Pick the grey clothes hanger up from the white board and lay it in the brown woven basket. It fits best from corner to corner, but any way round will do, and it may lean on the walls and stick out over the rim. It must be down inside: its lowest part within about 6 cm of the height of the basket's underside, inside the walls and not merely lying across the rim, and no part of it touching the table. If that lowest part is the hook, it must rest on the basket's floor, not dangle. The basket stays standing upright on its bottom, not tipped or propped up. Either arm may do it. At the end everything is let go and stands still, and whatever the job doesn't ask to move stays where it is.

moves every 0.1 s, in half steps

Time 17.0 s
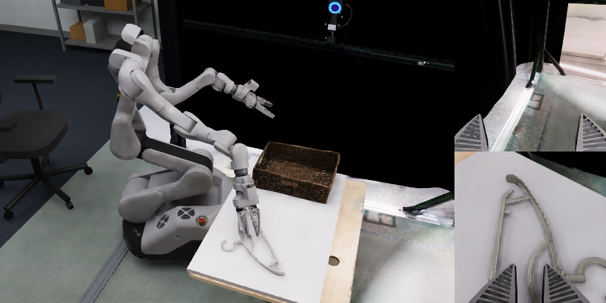C534 R525811556518583447405499468034e459733664 L563787774585552499499499400119e414765787 E500530

R500514498
R500512498
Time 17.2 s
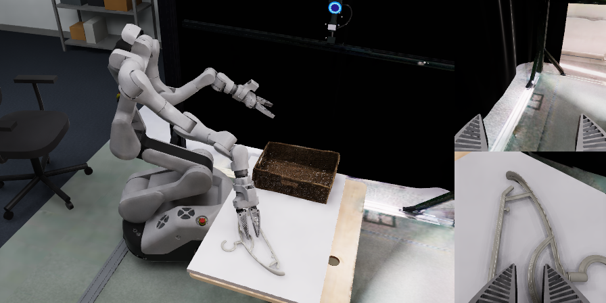C534 R525812556518583447405499468034e459734664 L563787774585552499499499400119e414765787 E500530

R500510498
R500510498
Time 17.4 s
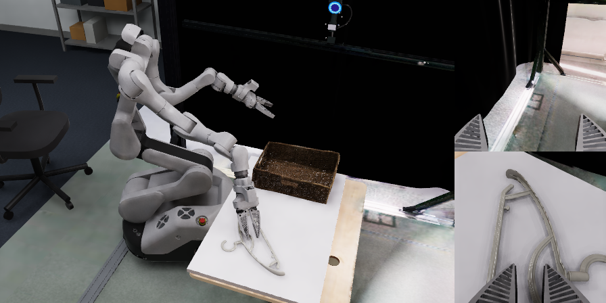C534 R525813556518583447405499468034e459734664 L563787774585552499499499400119e414765787 E500530

R500512498
R500508498
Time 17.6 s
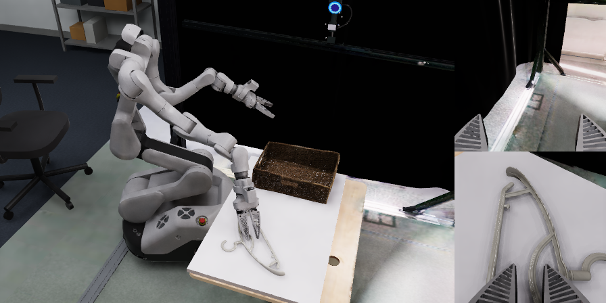C534 R525814557518583447405499468034e459735664 L563787774585552499499499400119e414765787 E500530

R498504496
R498500496
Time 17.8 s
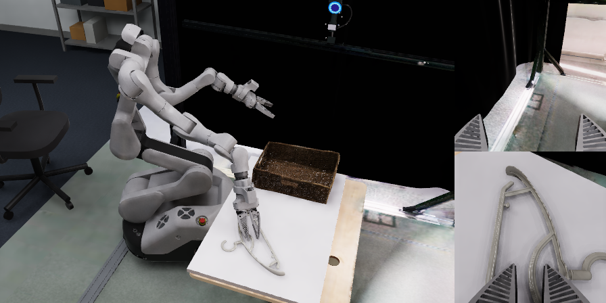C534 R525815556518583447405499468034e458735664 L563787774585552499499499400119e414765787 E500530

hold
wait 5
R500498500500500498466
